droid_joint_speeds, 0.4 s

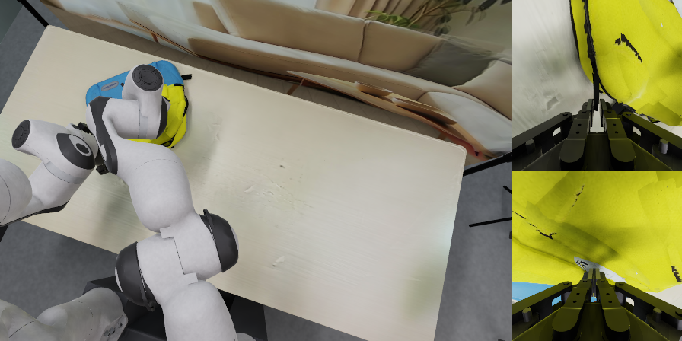R joints 30 60 13 -65 20 141 76, 629 339 70, 2 50 -87, -98 16 7, 1. L joints -13 13 24 -143 -56 151 -52, 463 295 56, 17 -29 -94, 90 -34 27, 9. Camera 324 -178 1003, 23 7 -97, 28 -96 0

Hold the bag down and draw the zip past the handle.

[-0.02, -0.23, -0.01, -0.11, 0.00, -0.11, 0.05, 1.00, 0.04, 0.04, 0.07, 0.07, 0.45, -0.17, 0.16, 1.00]
